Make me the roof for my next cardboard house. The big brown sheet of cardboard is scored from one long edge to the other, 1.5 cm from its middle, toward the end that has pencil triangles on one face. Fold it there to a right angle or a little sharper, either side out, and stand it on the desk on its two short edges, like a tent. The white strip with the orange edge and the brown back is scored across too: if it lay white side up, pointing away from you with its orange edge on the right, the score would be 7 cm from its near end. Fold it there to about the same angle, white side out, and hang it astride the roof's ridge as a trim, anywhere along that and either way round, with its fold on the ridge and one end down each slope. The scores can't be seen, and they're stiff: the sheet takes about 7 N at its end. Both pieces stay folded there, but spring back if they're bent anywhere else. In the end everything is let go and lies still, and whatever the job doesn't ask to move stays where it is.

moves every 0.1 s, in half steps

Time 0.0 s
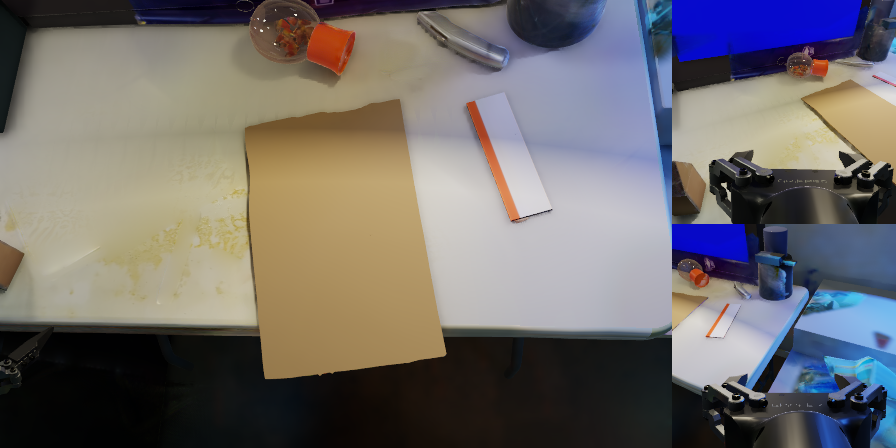C567 R614666288472558577594499535102e607630145 L387666298534557574590501457102e383634156

R490506501505496494460 L513502509500500500460
R481510504509490489460 L528504519500502502460
R459522506518480480460 L560508537498506504460e467466525
R443528508527474473460e480500484 L579510551498508504460e451454539
R427534506529470473460e478502483 L593518553495510506460
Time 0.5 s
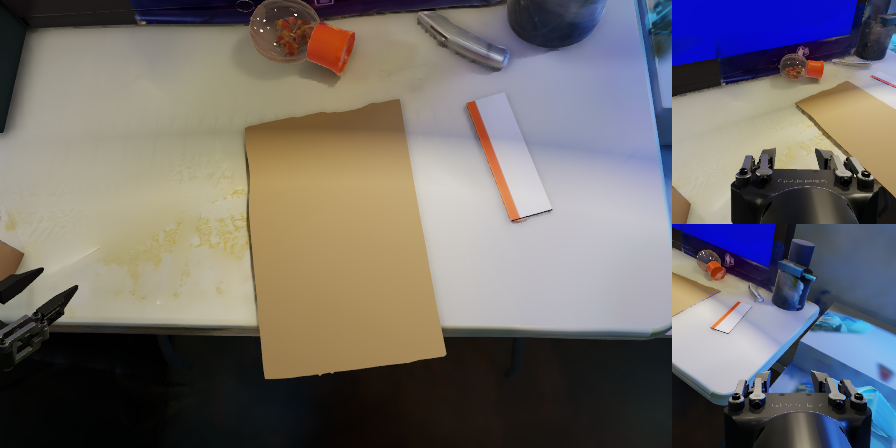C567 R606670289469550581585476547041e604631143 L398668307534559573589503455041e376629163

R423538504527470473460 L591518552495508506460
R417534507527470475467 L593514555497508506467e443470576
R413530508527468475480 L591514554497510506481e442456588
R407530508529466475494 L591520552497510508495
R403528507529466475500 L587522552497508506500
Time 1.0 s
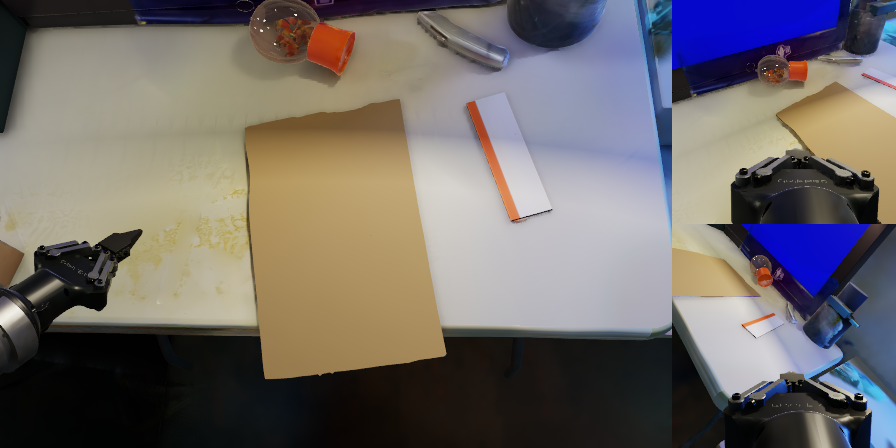C567 R585679291457539582558443558000e602635143 L420672322535563569586507450000e362623186

R395528506527466475500 L589520552495510506500e456466622
R388526508529466477500 L587520554495510508500e465460633
R379524507529464477500 L582522555497508508500
R375524506526462479500 L580522555497508506500
R368518508525462479500 L578526555495508508500
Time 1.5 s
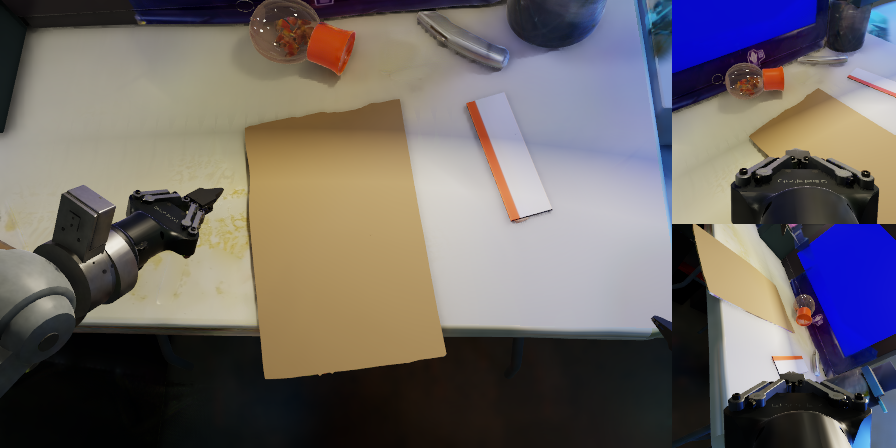C567 R557686292440532574523419554000e605645149 L442677336536567564582510443000e356616220

R366520507525462479500 L576526557495508508500
R363516505522462482500 L578528555495508508500
R365516503520464482500 L576530557497508508500
R365514503518466482500e548542592 L576532557497508510500
R363510503516466484500e543550605 L574534559495508509500
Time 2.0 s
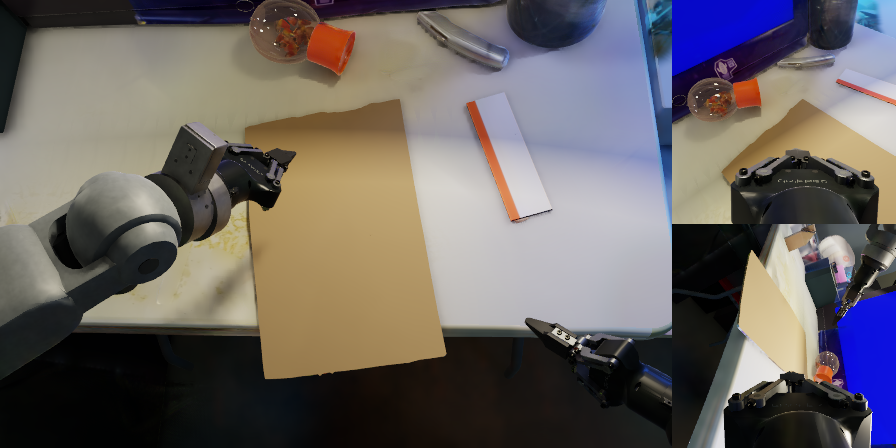C567 R524692294426533558491409540000e613658167 L463685350536572559576514436000e364611254

R365512499514464483500 L572536558495510509500e566462616
R365512501514466485500 L568538560495510509500e574454611
R367512503512468485500 L566538562495510511500
R365512503510468485500 L568540562495510511500
R367510505510470485500 L566548558494510513500
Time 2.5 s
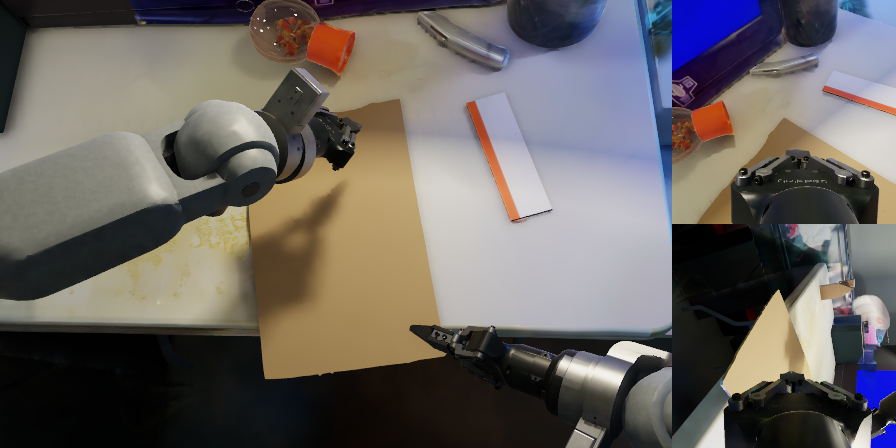C567 R491698293417541538467409525000e608679196 L483695363535578551567517428000e383605280

R367510503508470485500 L562554555494510513500e606468582
R365512501504470484500 L553558550494512513500e607462570
R365514503504472482500 L541554551496512516500
R367520501502472478500 L527548543496510514500
R367524499499472476500 L521546528495510509500e575486532
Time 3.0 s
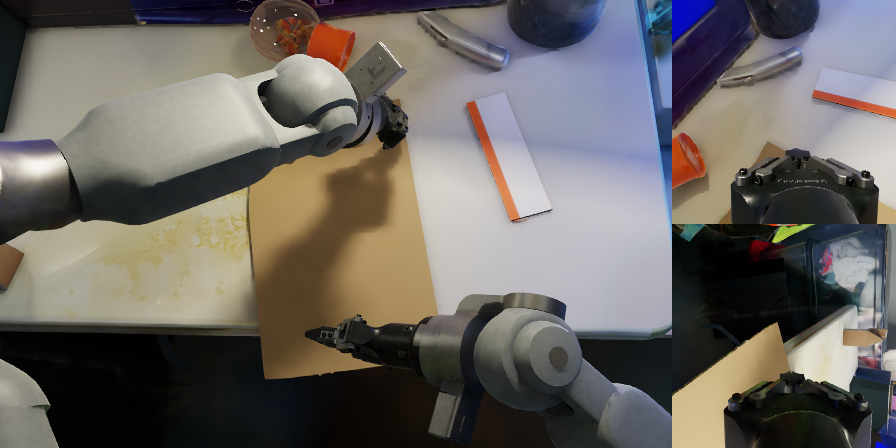C567 R458703293419556518446417512000e584694227 L497709372532585542556519419000e406601295

R381528501497476473500 L508532519495506508500e558474521
R391534502495480469500 L500514518499502506500
R423534502495486471500e427468617 L499502512
R449532502497490473500e458458604 L500502504e522474502
R483530508500494478500 Le526468501
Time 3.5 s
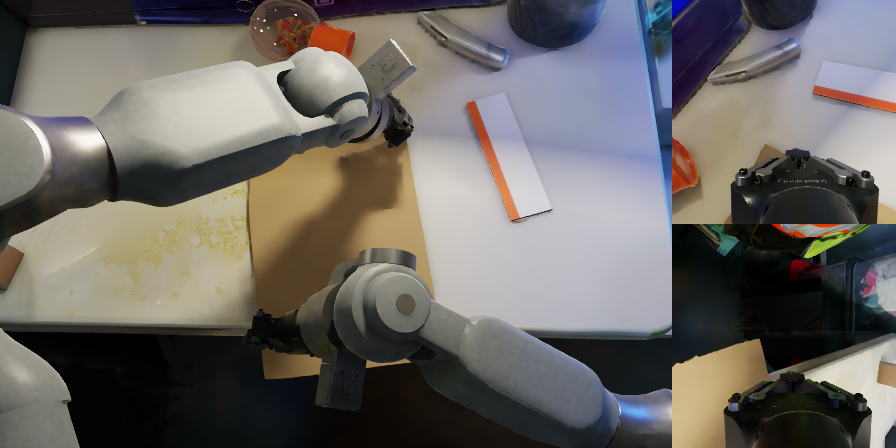C567 R438711293433574506426433507000e563691254 L498712374530586540554520418000e415597298

R490516503499496488500 L498496504
R498510502e507480531 L498498504
Re513482526
R504504504
hold
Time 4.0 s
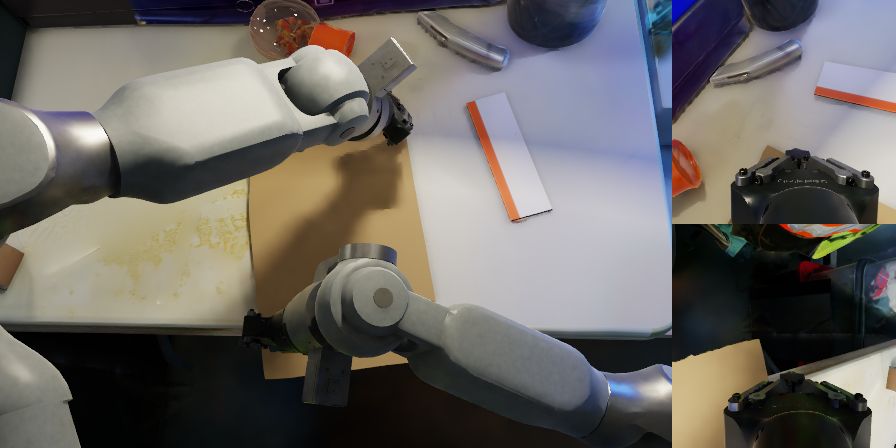C567 R437712293436576505424435506000e562688259 L497712375530586541554520418000e416595298

hold
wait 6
R500502500 L500504500
R500506500 L500506500
R500510500e525476527 L500510498
R500512498e530470536 L502514498e522486502
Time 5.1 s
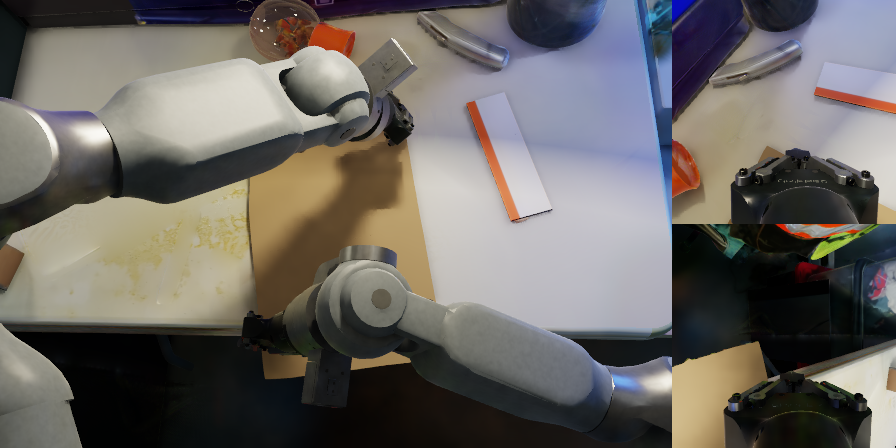C567 R436713293435576504424435507000e564686262 L498713375530586541554520418000e417594298

R506514505 L500512498e526482503
R502512500 L498504502
R502510500e514482518 L496502502
R502510500e518478522 L500504498
R504512502 L500506498
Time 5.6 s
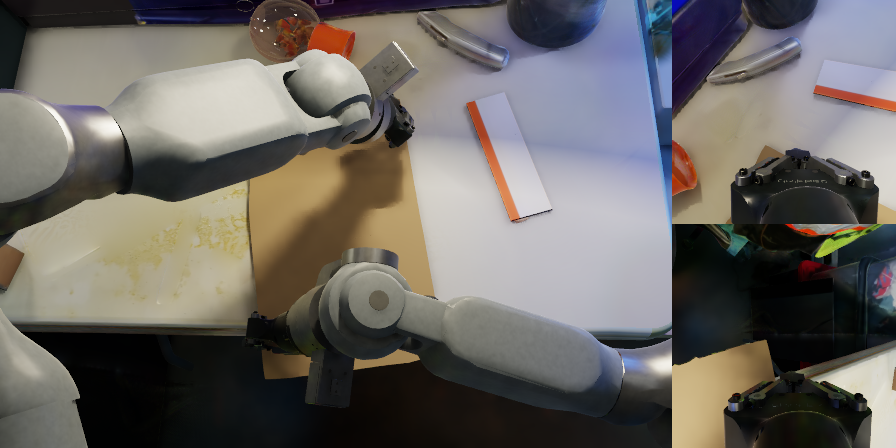C567 R437716293436576505424435506000e568681266 L498714375530586541554520418000e420592299

R500510500 L500506498e514490502
R500510500 L498506498e516488502
R500510500e509488511 L498502500
R500508498e510486515 L498504500
R502504502 L500506500
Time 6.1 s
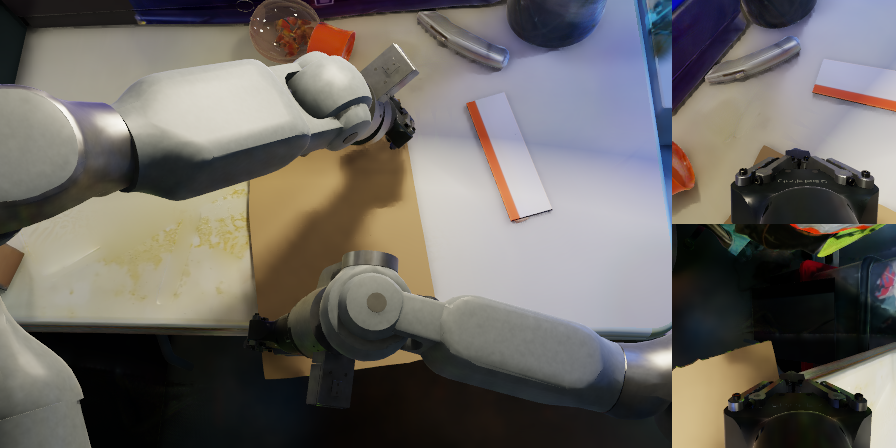C567 R437718293436576505424435506000e570680268 L498715375530586541554520418000e422591299

L498506500
L498506500
L498508498
Re508484515 L500508498
Re508482517 L498508500
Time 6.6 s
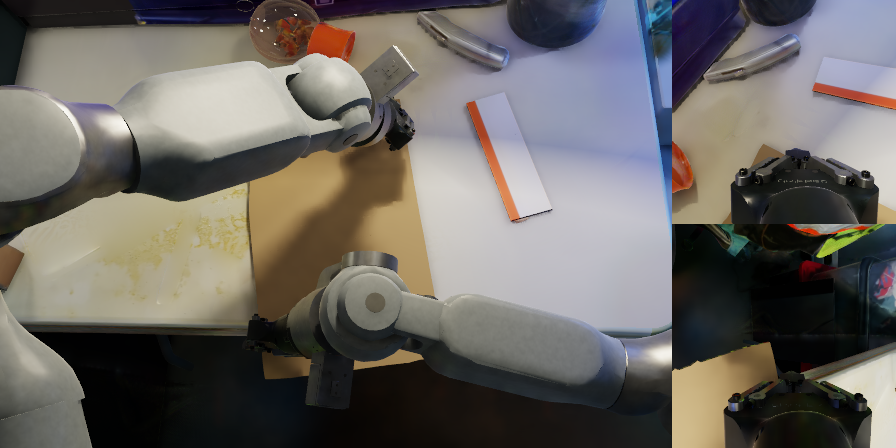C567 R437718293435576505424435506000e570678269 L498715375530586541554520418000e422592299

R504502502 L498508500
L498508500
L498508498e510496501
L498508500e510496501
L500500500
